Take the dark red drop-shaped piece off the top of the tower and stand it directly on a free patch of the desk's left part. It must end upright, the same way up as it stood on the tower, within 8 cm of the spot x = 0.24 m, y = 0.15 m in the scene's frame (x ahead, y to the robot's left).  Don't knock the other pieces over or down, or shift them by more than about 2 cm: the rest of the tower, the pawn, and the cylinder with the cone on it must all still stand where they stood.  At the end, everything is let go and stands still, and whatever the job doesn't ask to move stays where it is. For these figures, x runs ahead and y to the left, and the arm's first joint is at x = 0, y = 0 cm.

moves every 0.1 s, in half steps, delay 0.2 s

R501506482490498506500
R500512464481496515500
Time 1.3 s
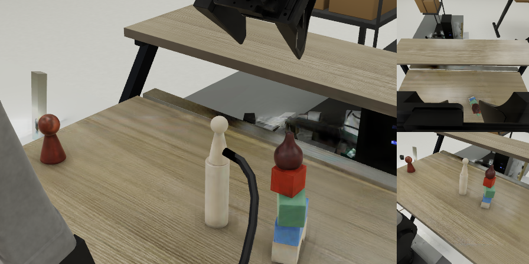C528 R525560414545570556578500438073

R499528438471492523500
R494556422462490532500
R482576421458486536500
R473582435458484538500
R471572449464484536500
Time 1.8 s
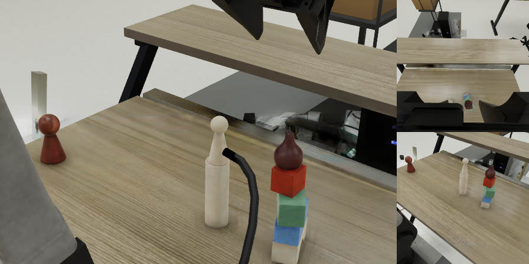C528 R529559405542576549578498437073

R476562459468486532500
R478554465471488527500
R481544471477490523500
R481540477479490523500
R483540481479492523500
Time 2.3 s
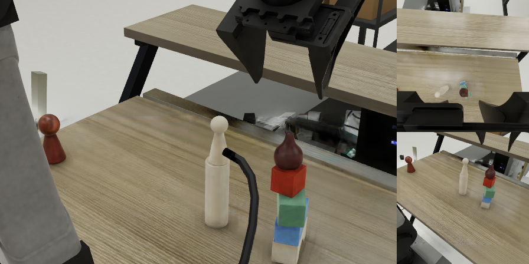C528 R528567399530587539581498442073

R483542487479492523500
R483544487479494523500
R483542485477494523500
R483534485481494521500
R483526485485496517500
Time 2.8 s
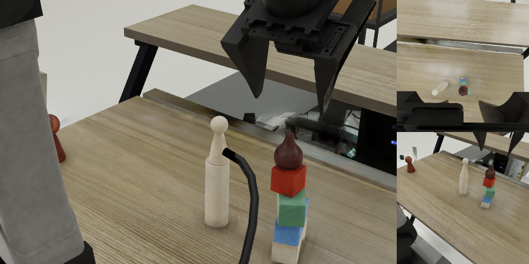C528 R529571399524591534583499444073

R481522483487496515500
R481520485489496513500
R483520485489496513500
R483520487489498513500
R485518489491498512500
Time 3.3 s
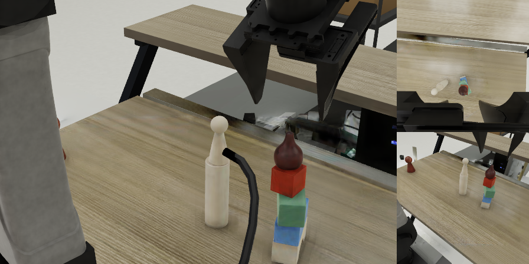C528 R528573398521592532583500444073

R490514492492498508500
R494506494
hold
hold
hold
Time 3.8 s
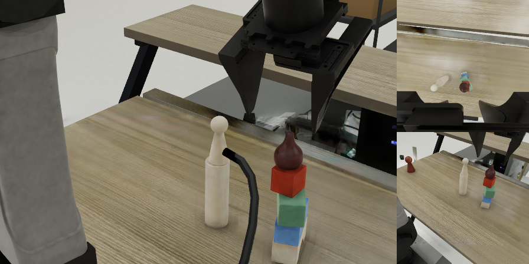C528 R526575396516595527584502445073

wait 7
R506516506
R513534511
R517552515502500500494
R519570519500500500494
R517572519500500500493
R517564521
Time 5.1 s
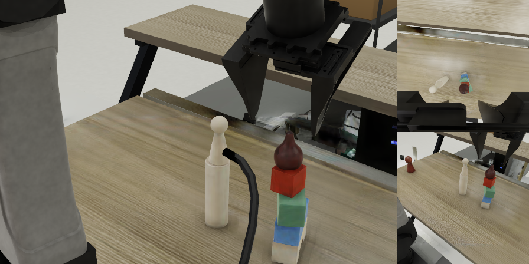C528 R527579397516595527584502445064

R517548519502502498495
R515540517
R509532514
R504528510
R500524506500500500482
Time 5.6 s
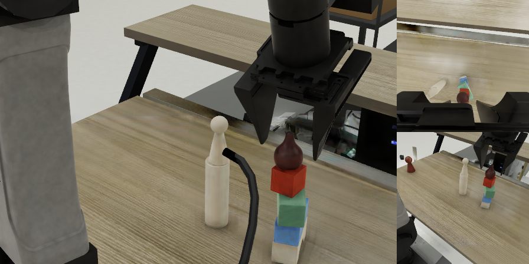C528 R530585399516595527584502445061

R498524506500500500482
R498524504500500500494
R498522504500502502507
R498516504
R500508504
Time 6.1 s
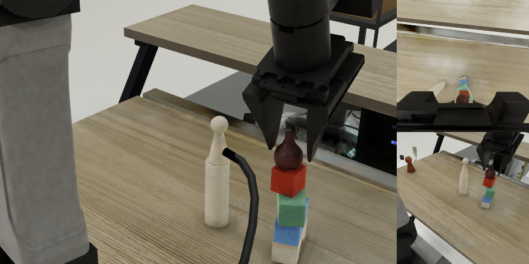C528 R529587399516595527584502446042

R500506504
R498504500
R500502500500500500460
R498502498498500500460
R498500498498500500471
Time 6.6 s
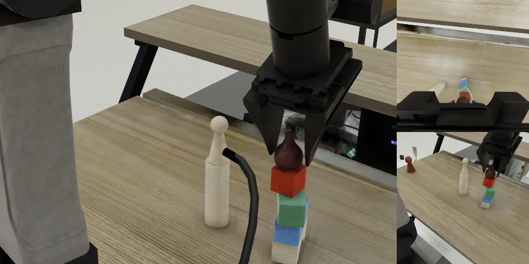C528 R530588400516595528584502445030

R498500498498500500473
R500500498498500500473
R500500498500500500473
R500490498
R500480498
R500460498
R500440498
R500444498
R498460494
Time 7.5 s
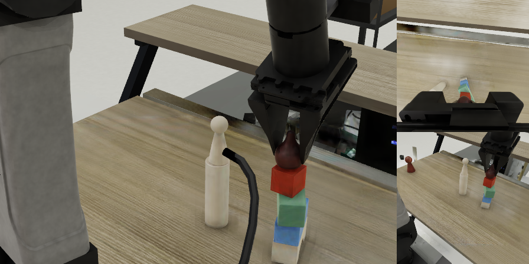C528 R530586401517594528584502445028

R489482489496500504490
R489486489494500504490
R492484490
R494484492
R496486496
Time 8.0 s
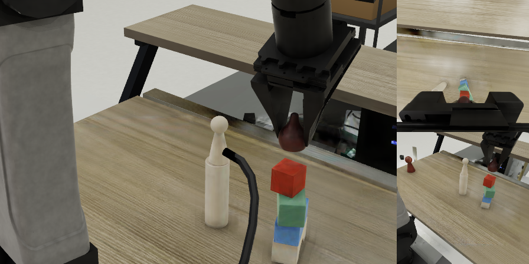C528 R530583401517594528584502445028

R498490498
R500494498
R500496500
hold
hold
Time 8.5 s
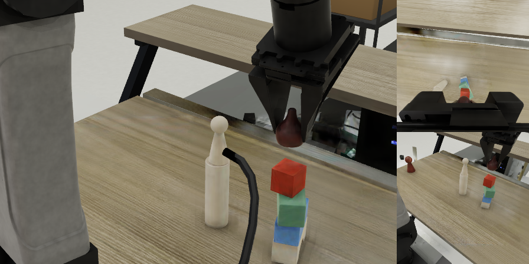C528 R529581400516595528584502445028

hold
R492484504502496500490
R484466507502494500490
R461456516502490500490
R439454521500490500490
R427460518498492502490
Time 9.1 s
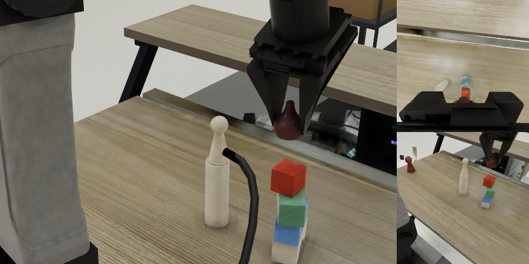C528 R528577402516594529585502448028

R419464514500494500490
R418466512502498498490
R417470514504498496490
R438480505
R440498503500502498490
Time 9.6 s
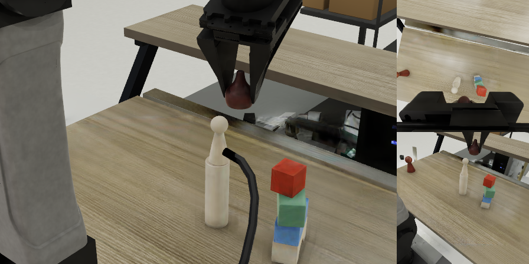C528 R512572409512595530590502457028

R436512505498502500490
R422522508498500500490
R438518507
R448526509502502498490
R453536514506502496490
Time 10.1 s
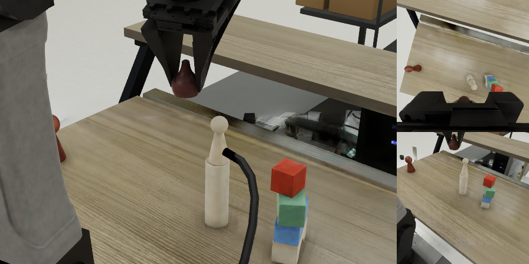C528 R497573413509596528593502463028

R445548519506500496490
R459534522510500496490
R471540527512502495490
R475552529514502495490
R469570528514500495490
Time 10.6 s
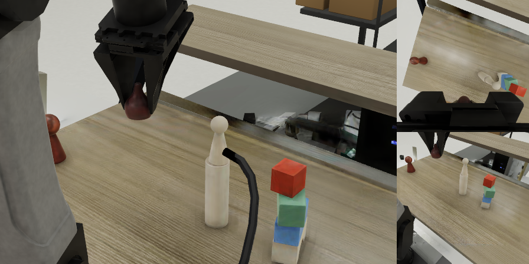C528 R486581414507596525594502466028

R475554525514498495490
R485554529516500495490
R494560532518500495490
R487580527516498495490
R491562522514498497490
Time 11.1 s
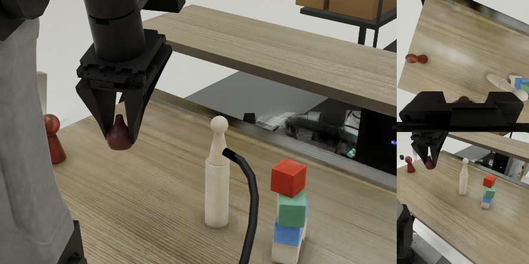C528 R480593415507596525595501469028

R495562526514500497490
R501564530514502497490
R499574522510500498490
R499562514508500498490
R501550516510502498490
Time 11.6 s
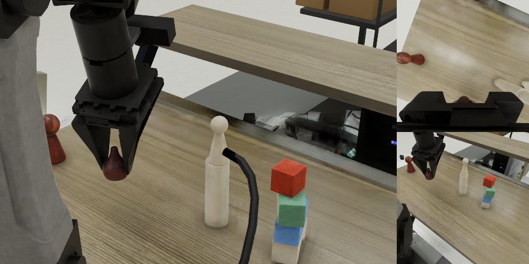C528 R478605416507596527596501471028

R505542518512502497490
R505542516510502498490
R502542510506502500490
R502536508
R502528508506502498490
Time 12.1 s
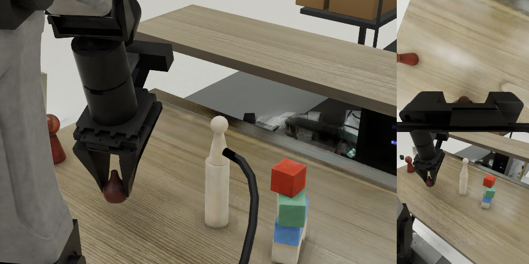C528 R478612417507595529596501472028

R502528504
R502530502
R502534500
R502532500
R502526500
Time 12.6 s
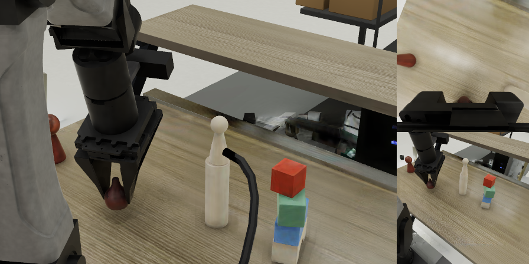C528 R478615418508595530596501472028

R502520502
R502516500
R502516498
R502516498
R502516498
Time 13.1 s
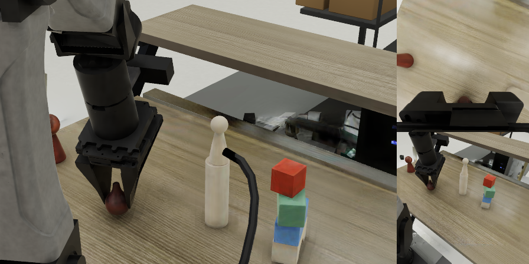C528 R478616419508595530596501472028

R502514498
R502508502
R502504504
hold
hold
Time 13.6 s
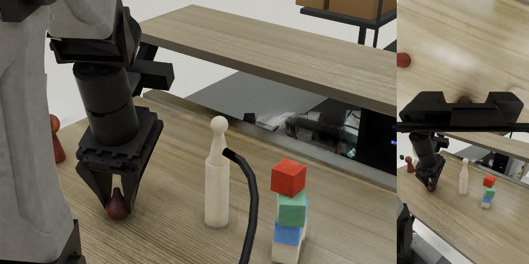C528 R478617419508595531596501471028

R500504496
R500502496
R500502496498500502519
R500502496498500502519
R500502496498500502519
hold
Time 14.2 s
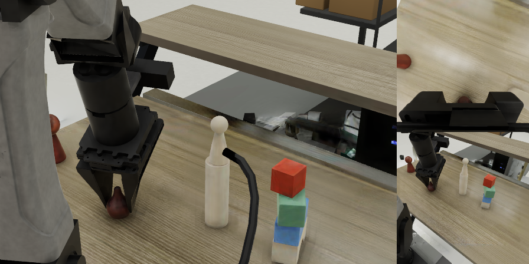C528 R478618419509595531596501471046

R498494502
R498494502
R498494502
R498494502
R498480502500500500510
R500466502500500500510
R500432502500500500513
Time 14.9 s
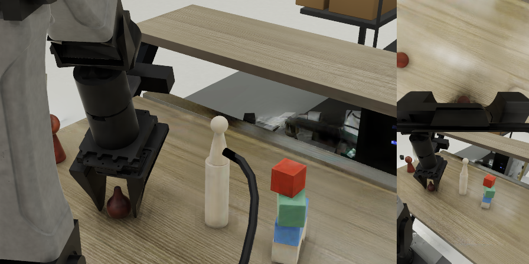C528 R478619418509595531596501471051

R502396504502500500507
R500376506504500500515
R500378498502500500510
R497420484496500500506
R497460472492500500500
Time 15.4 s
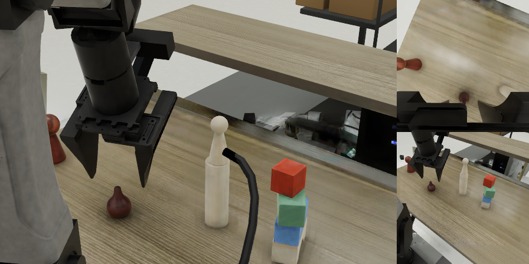C528 R479603422509593534596501471075

R497484470490500500500
R497486478494500500500
R499486486
R500484490
R500484494
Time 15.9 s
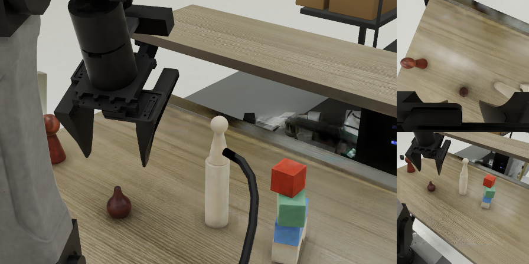C528 R478600419509595531596501471075

R500486500
R500492504
R500494506
R500496504
R500498504
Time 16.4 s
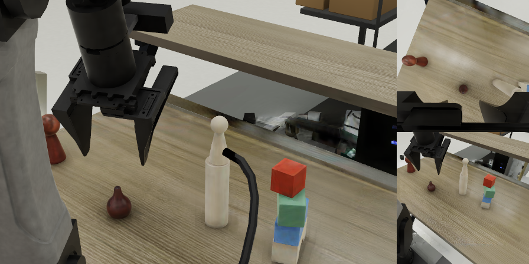C528 R478598418509595530596501471075

hold
hold
hold
hold
hold
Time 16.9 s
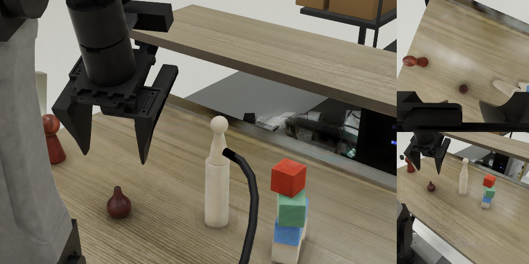C528 R478598418509595531596501471075

hold
hold
hold
hold
hold
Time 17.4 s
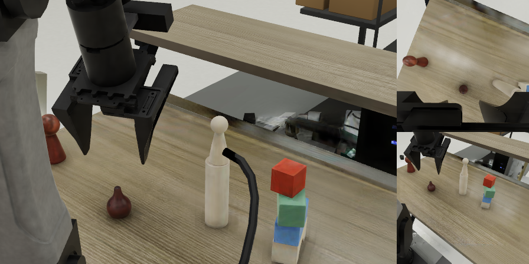C528 R478598418509595531596501471075

hold
hold
hold
hold
hold
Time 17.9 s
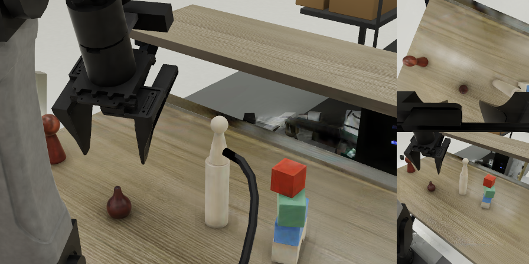C528 R478598418509595531596501471075

done
